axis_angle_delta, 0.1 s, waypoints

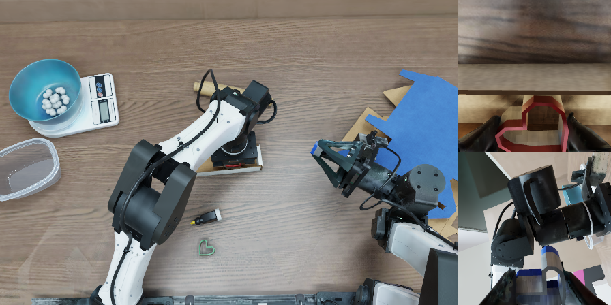R 291 -152 204, 55 83 2, -29 22 -93, 28. L 334 19 29, -7 3 -100, 6 -100 -4, 40. Camera 26 22 900, 36 0 -93, -2 -100 -1

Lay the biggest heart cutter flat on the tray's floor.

right position: 0.0 0.0 0.0; rotation: -0.82 0.57 0.05 0.3; gripper: 2.3
left position: -0.2 0.0 -1.1; rotation: -0.72 -0.57 0.39 0.9; gripper: 3.5
